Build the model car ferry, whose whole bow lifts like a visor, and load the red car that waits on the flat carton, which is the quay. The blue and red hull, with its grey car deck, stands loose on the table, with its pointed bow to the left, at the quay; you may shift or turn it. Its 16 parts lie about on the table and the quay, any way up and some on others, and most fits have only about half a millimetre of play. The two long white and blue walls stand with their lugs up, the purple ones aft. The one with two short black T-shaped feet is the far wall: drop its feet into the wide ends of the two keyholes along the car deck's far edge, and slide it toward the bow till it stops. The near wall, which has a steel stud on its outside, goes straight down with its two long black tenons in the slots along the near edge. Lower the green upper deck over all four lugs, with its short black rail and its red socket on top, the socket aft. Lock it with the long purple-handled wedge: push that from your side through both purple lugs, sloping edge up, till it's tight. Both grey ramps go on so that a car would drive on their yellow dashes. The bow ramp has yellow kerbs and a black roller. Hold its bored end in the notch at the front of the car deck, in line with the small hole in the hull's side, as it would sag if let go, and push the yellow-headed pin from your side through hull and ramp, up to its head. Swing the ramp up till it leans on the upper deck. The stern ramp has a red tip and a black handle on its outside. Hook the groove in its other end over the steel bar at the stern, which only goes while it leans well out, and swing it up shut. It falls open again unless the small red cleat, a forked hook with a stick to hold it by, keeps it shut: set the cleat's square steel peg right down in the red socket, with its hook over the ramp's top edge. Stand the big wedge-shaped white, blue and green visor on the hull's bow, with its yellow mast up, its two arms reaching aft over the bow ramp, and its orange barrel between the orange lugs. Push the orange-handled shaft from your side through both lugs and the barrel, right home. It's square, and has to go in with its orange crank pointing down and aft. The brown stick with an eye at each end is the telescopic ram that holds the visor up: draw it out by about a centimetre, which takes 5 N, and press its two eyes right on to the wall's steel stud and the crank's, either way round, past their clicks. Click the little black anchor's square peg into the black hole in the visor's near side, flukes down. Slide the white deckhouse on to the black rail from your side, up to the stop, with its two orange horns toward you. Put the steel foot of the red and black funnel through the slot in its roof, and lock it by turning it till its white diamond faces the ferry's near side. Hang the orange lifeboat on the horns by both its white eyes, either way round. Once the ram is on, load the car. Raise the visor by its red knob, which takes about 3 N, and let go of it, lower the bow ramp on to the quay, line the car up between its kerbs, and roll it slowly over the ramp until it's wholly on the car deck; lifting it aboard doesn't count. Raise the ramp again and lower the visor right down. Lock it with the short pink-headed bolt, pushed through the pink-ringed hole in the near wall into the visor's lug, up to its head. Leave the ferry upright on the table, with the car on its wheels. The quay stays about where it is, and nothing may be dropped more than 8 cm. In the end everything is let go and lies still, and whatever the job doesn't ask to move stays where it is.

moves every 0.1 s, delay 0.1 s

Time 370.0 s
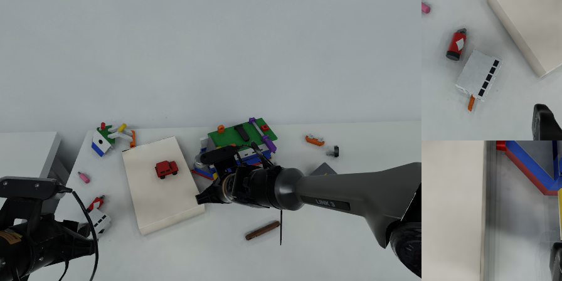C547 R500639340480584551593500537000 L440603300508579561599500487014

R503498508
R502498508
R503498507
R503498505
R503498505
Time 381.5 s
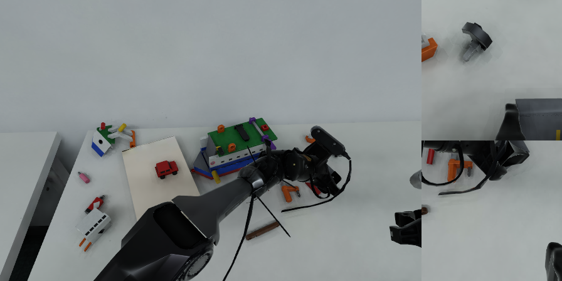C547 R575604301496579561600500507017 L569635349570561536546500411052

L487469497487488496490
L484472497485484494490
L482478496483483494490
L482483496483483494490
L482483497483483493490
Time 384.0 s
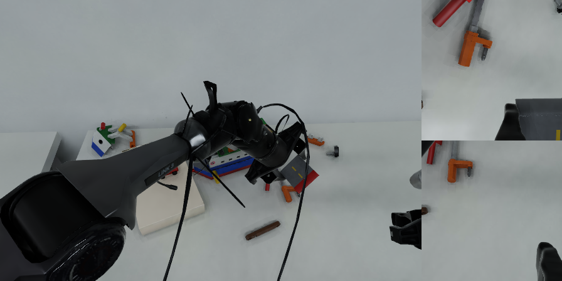C547 R575604301496579561600500507017 L536611335558579521568439542052

L483485492482483493490
L483485492482483494490
L483485492481483494490
L482485492481483494490
L482485492481483493490
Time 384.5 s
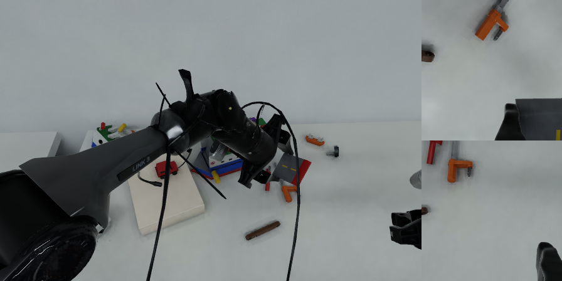C547 R575604301496579561600500507017 L529606332559579514548451572052

L482485492481483493490
L483486492481483494490
L483486491481483494490
R486498504500499503500 L483486491481483494490
R471496507499498507500 L483485491481483494490
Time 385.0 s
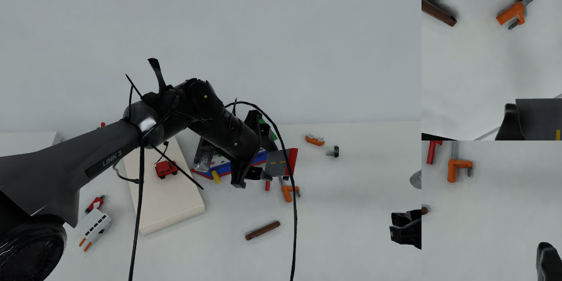C547 R574604301495579561600501508017 L522602329562578509526469591052

R461493510498498510500 L485486492483484494490
R458490513499499512500 L487487492485486494490
R460490513499500511500 L489489492486488495490
R459490514499500512500 L489490493487488495490
R458489515499500512500 L488490493486488496490
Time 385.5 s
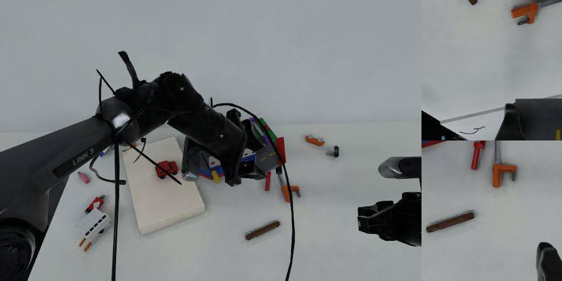C547 R558602304482580557598515510017 L517598327565575507506486599052

R458488515500499512500 L488490493487489496490
R456488515500499513500 L488490493487489496490
R455489514499500514500 L488490493487488495490
R456488514499500514500 L489491493487488495490
R458488513499500513500 L490501494488490496490
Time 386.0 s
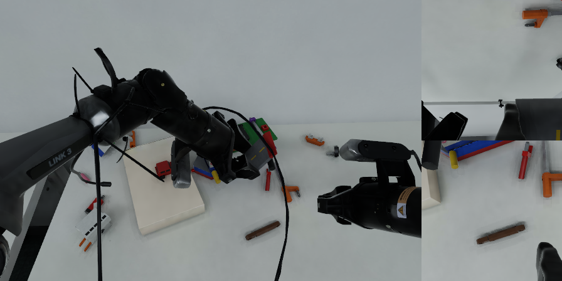C547 R544600308471579554596527511017 L513595325568574505491501600052

R461489512499500512500 L492509494490492496490
R465490511500500511500 L494514495492493497490
R471491510500500509500 L495512497494494497490
R480492508501500507500 L497505500497495498490
R484493507501500506500 L498505502499497498490
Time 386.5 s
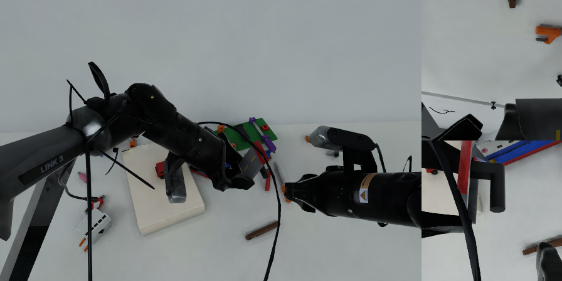C547 R530598312461576552591539511017 L510600322569572501482516597052

R486493507501501505500 L499506502
R486493507501500505500 L500508501
R487493506501500505500 L500508501
R488494506501500504500 L500509501
R488493505501500504500 L500510501
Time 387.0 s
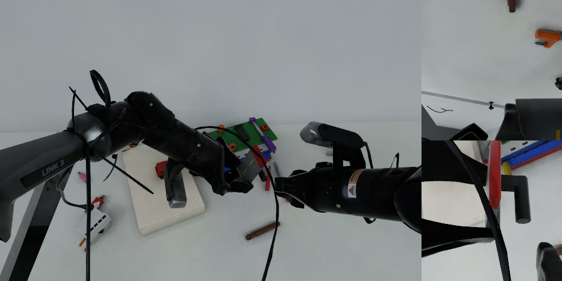C547 R526598313458575551590543511017 L510602322570571502481516597052

R489493506501500504500 L501511501
R491494506501500504500 L501509501
R493495505501500503500 L500506502
R495495504 L500504501
R496495504 L500503501
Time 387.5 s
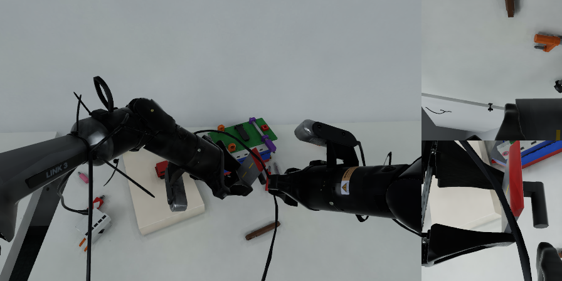C547 R524598313457574551589544511017 L510605322570571502481515597052

R496495504 L500503501
R496495504 L500503501
R497495503 L500502501
R498497502 L500502500
R499499501
hold
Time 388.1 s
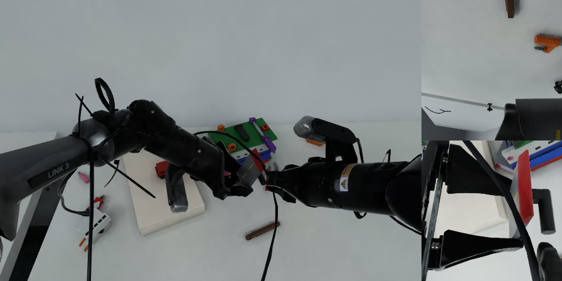C547 R523596314456573552588545511017 L510606322570571503480516597052

hold
hold
R498506504499501502500
R497511508499502504500
R497512508499502504500
R498513508
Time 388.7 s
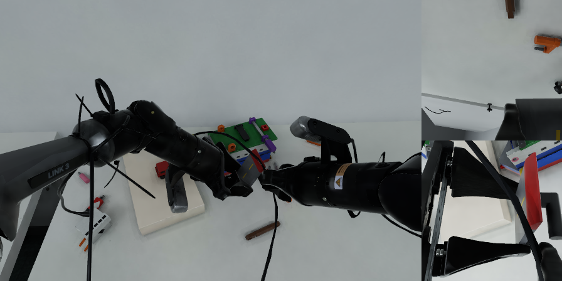C547 R521598316453571552587549511017 L510606322571571503480516597052

R499513506
R499512506
R501509503
R501508503
R500508503
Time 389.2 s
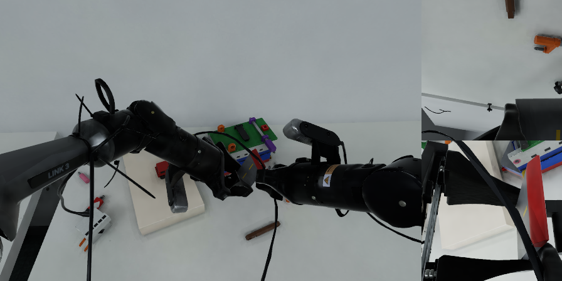C547 R519601318453571552586550511017 L510606322571571503480516597052

R498509503500500500500
R498508503
R499506502
R502505500
R503504499
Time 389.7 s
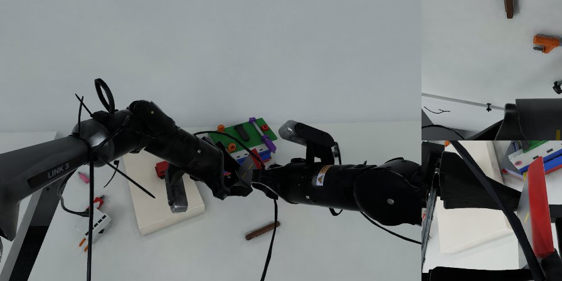C547 R518603320452571552586550511017 L510606322570571503480516597052

R503503499
R503503499
R503503499
R502503499
R501502499
hold
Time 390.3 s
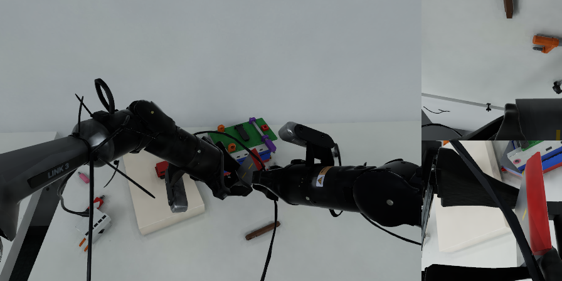C547 R519603319453571552586550511017 L510606322570571503480516597052

hold
hold
R500500500499500500483
R500500500499500500483
R500500500500500500491
R500500500500500500491
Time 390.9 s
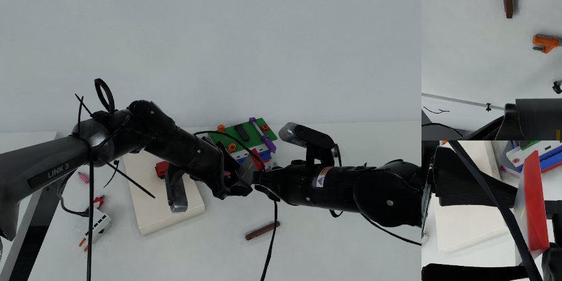C547 R519604319453571552586550511010 L510606322570571503480516597052

R500500500500500500491
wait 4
L500500501500500500514
L500500500500500500509
L500500500500500500507
hold
hold
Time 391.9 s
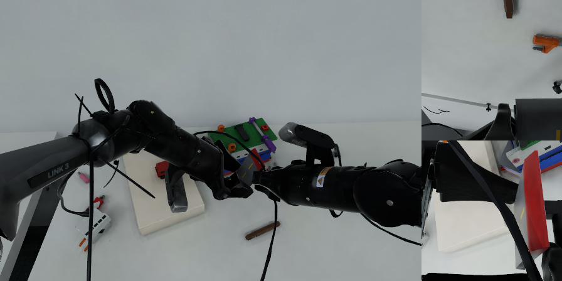C547 R519604319453571552586550510010 L510606322570571503480516597061

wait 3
L492492501503503501500
L484485502506505502500
R507489499500500499491 L485486502511511505500
R514478497500501497491 L489488501515516507500
R526481493501501494491 L495493500516517507500
R536487491503502491491 L497496499515516506500
R539496490503502490491 L499497499513514506500
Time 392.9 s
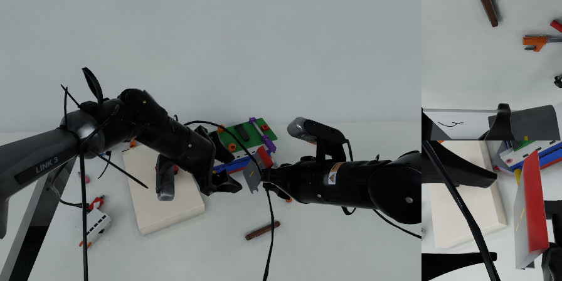C547 R525599317457573552589545510010 L505603324566575504495499600061

R542503487502502489491 L501498499512514506500
R544505486502502488491 L502498499512515506500
R542505487502502489491 L502500499512514506500
R542504487502502489491 L502502499512514506500
R543504486502501489491 L502504499512515506500
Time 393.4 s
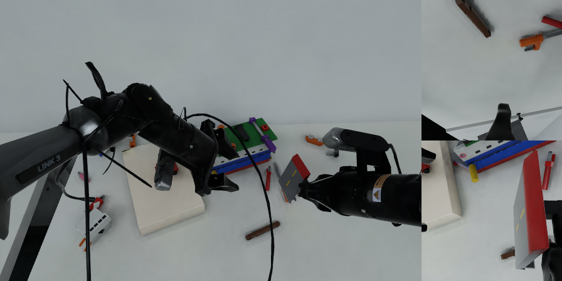C547 R541601312469578555594532509010 L506603325562578505512484598061

R542504487503501488491 L502504501511514506500
R542505487503500488491 L503504501512514506500
R544505486503501487491 L503504501512514506500
R542504487502500488491 L503504502512514506500
R542505486502500488491 L503504504512514506500
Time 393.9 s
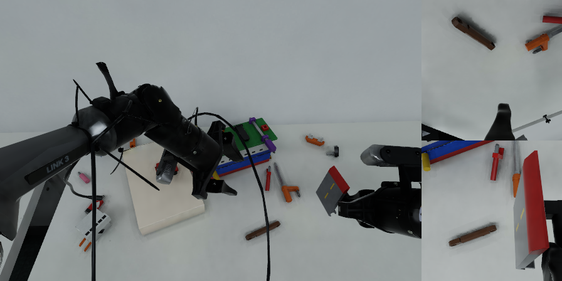C547 R558603307482580558598517508010 L507605324558582505531472591061

R543505486502500487491 L503504504513515507500
R537504487502501489491 L503503503512513506500
R532504488502501491491 L503504504513515507500
R529503489502501492491 L504504505515517507500
R520502492501500495491 L504505505516519508500
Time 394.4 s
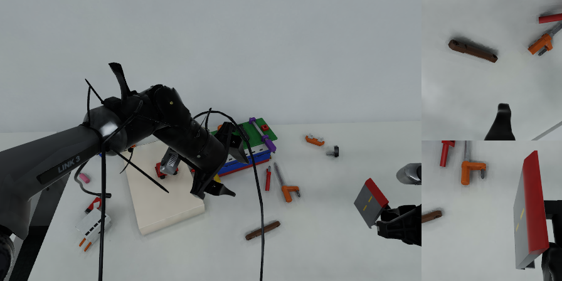C547 R572604303493580560600503507010 L508606325553584507548464580061

R509501495 L505505505517520509500
R502500498 L505505505516521509500
L504504506516521509500
R501499499 L504505506516521509500
R501499498 L504504505516521509500
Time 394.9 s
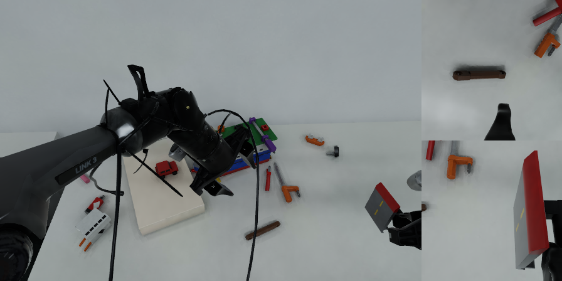C547 R576605301495580560600500508010 L509609326546588510571457556061

L505504506516521509500
L505504506516521509500
L505504506516521509500
L505504506516522509500
L505504506515522509500
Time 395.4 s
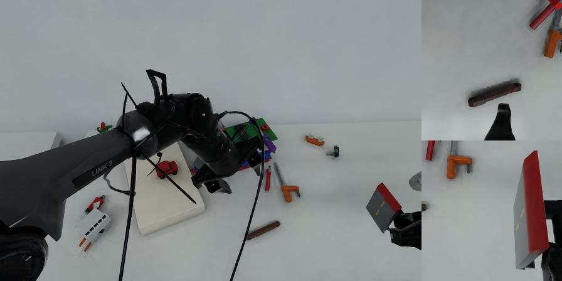C547 R576605301495580560600500508010 L511612328539591514588459522061

L505503507515522509500
L505503507515521510500
L505503507515521510500
L505503506515522510500
L505503506514522510500
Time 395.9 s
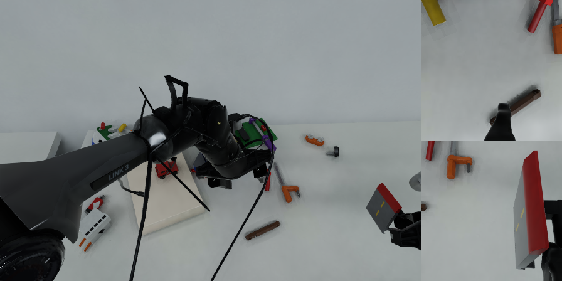C547 R576605301495580560600500508010 L513614329533593519594469489061

L505503507514522510500
L506503507514522510500
L506502507514522510500
L506502507514522510500
L506502507513522510500
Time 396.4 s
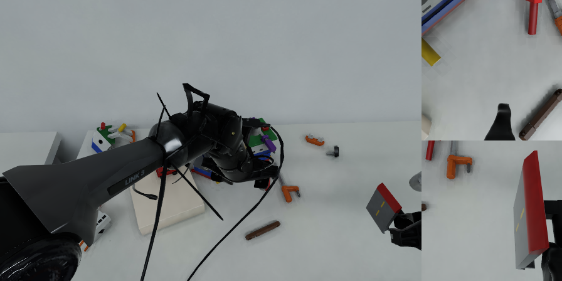C547 R576605301495580560600500508010 L514616330527593524590485458061

L506502507513522510500
L505500506510516507500
L504498505507509504500
L503496504504504501500
L503496504503502500500
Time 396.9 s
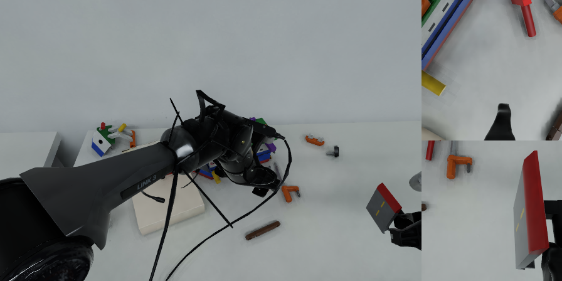C547 R576605301495580560600500508010 L515618331524593527581496441061

L503496503
L503496504
L502497503
L501498502
hold
hold
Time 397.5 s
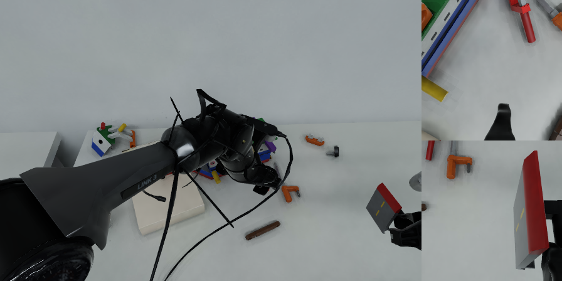C547 R576605301495580560600500508010 L516617332525592529580498440061

hold
L502502500503506504500
R500500501 L503504501506513507500
L504505502509518510500
L504506502509520511500
L504506503509520511500
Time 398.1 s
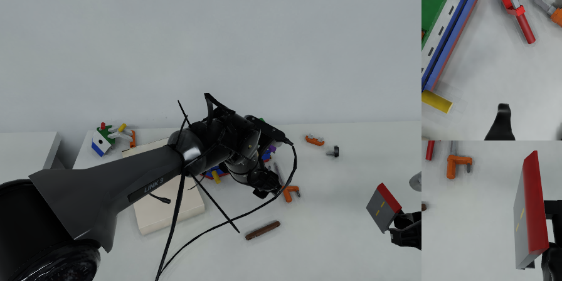C547 R576605301495580560600500508010 L517618332522592532571507430061

L504506504509520511500
L503506504509520511500
L503505504509521511500
L503505503509521512500
L504505503509521512500
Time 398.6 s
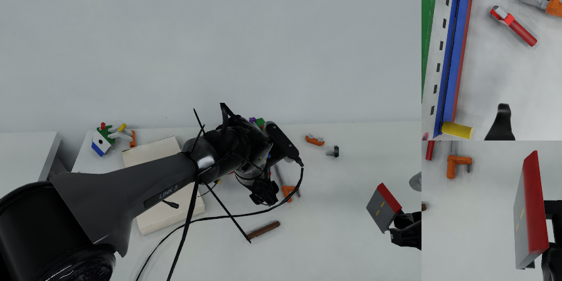C547 R576605301495580560600500508010 L519621333518591538542528413061

L504506503509520512500
L504506503508520512500
L504506504508520512500
L503505504508520512500
L503505503508520512500
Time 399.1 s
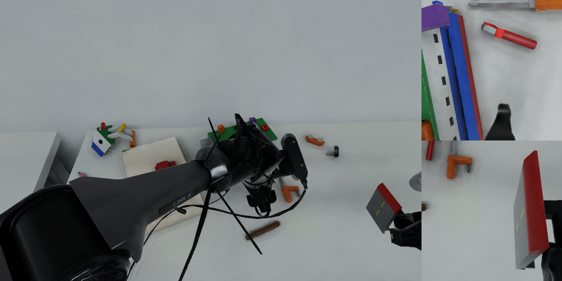C547 R576605301495580560600500508010 L521623334515589543513541410061

L504505503508520513500
L504506503508520513500
L503507503508520513500
L503506503508520513500
L503506503507519514500
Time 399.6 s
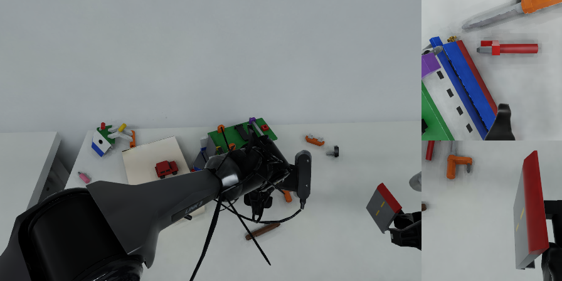C547 R576605301495580560600500508010 L523625336514586549476551417061

L502508502507519514500
L502508502507519514500
L502507502507519514500
L501508502506519515500
L501509501506520515500
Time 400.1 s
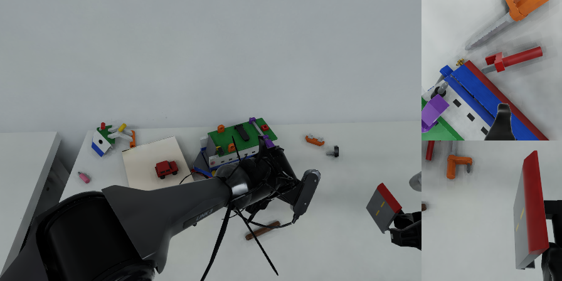C547 R576605301495579560600500508010 L525627337512583554445551434061

L501509502506520515500
L502508502507519515500
L501509502507519516500
L501509501506519516500
L501509501506519516500
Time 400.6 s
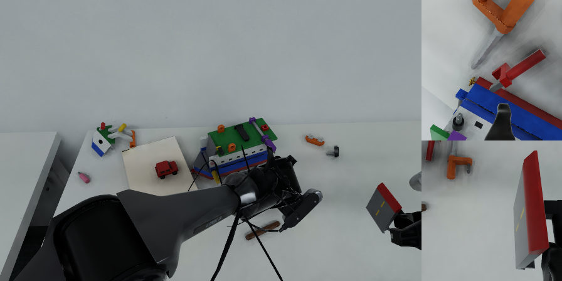C547 R576605301495579561600500508010 L527629338512580558421543457061

L501509501506519516500
L501509501506519516500
L500510501506519516500
L500510501506519517500
L500510502506518517500
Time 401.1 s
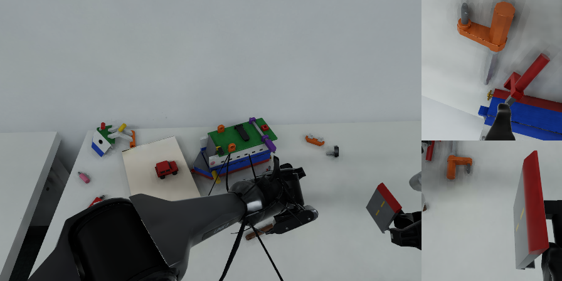C547 R576605301495579561600500508010 L529632339513577562405528485061

L500510502506518517500
L500509502506518517500
L501508502506519517500
L500508501505516515500
L499508500504513512500
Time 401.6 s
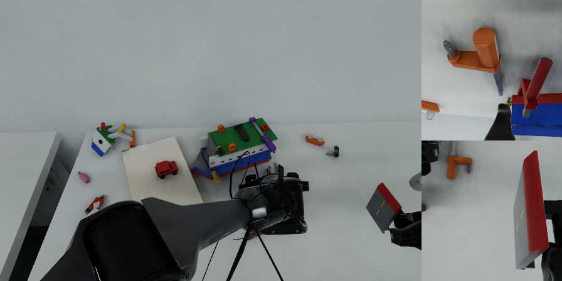C547 R576605301495579561600500508010 L530634340514575565401508512061

L497507499502507508500
L496505499501503505500
L496504499500501503500
L495504499
L495504499
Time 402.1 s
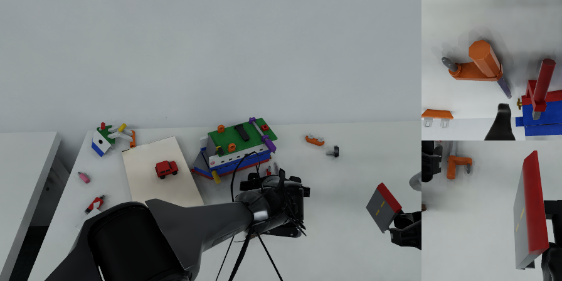C547 R576605301495579561600500508010 L531635340514574566402502519061

L495504499
L496503499
L497502499
L497502500
hold
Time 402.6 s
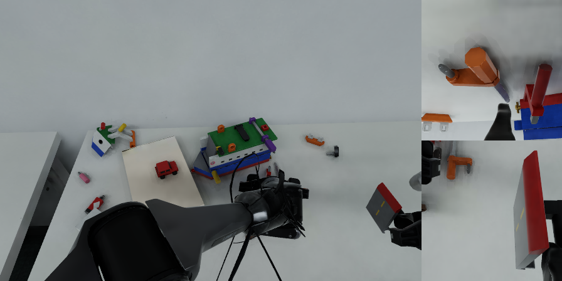C547 R576605301495579561600500508010 L530636340513574566402501519061

hold
hold
hold
L500500500500499500465
L500500500500500500465
L500499500500500500479
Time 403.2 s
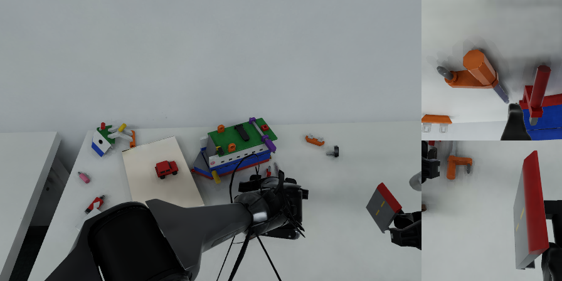C547 R576605301495579561600500508010 L530636340513574566402501519029

hold
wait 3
L501506506
L501510510501499500500
L501511512
L500510512
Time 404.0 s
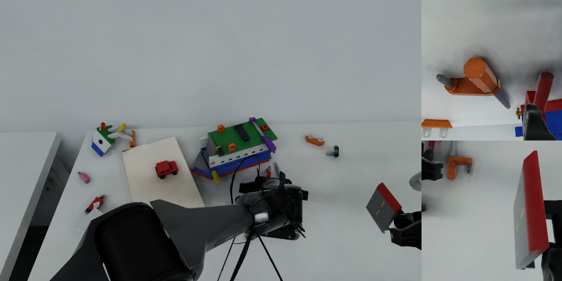C547 R576605301495579561600500508010 L530638340513574566402500519026

L500507512
L502506511
L502503509
L502503508
L502503509
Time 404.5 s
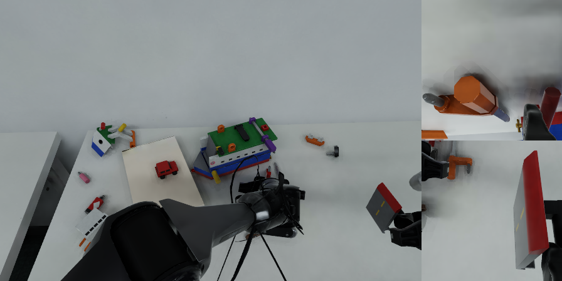C547 R576605301495579561600500508010 L530642343512574566402499519026

L502504510
L502504510
L501502507
L501500505
L501498503
